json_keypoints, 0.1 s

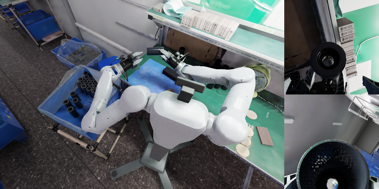R 425 229 295, 12 93 35, 52 24 -82, 52. L 340 322 283, 81 -56 16, -28 -13 95, 75. Camera -295 42 860, 51 23 -83, 40 -92 0
{"right": {"points": [410.6, 117.2, 253.0, 406.4, 220.1, 324.3, 443.8, 237.3, 265.5]}, "left": {"points": [242.4, 389.1, 263.6, 327.1, 315.9, 328.1, 353.3, 328.4, 237.3]}}

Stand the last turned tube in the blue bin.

{"right": {"points": [410.7, 117.1, 253.0, 411.2, 222.0, 317.2, 439.5, 235.1, 272.6]}, "left": {"points": [258.7, 377.3, 268.0, 343.1, 304.0, 332.9, 369.6, 316.6, 241.2]}}
